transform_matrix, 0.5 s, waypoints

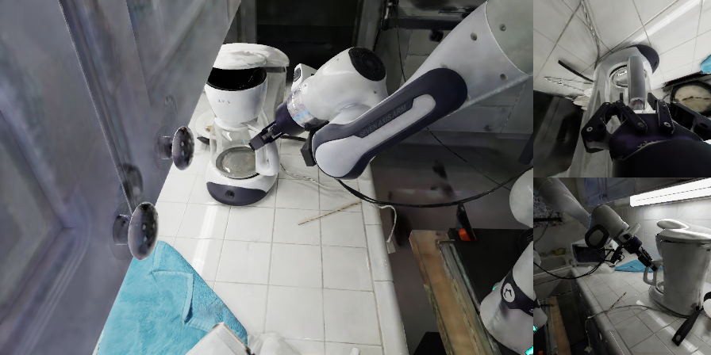R 551 -295 165, 52 -42 -74, 63 78 0, 58. Camera 516 431 681, 3 -75 -66, -100 -3 0
matrix: -0.579 0.626 0.522 0.551 0.463 0.780 -0.422 -0.295 -0.671 -0.003 -0.742 0.165; gripper: 0.058

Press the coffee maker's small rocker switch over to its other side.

matrix: -0.578 0.626 0.523 0.521 0.462 0.780 -0.423 -0.272 -0.672 -0.003 -0.740 0.205
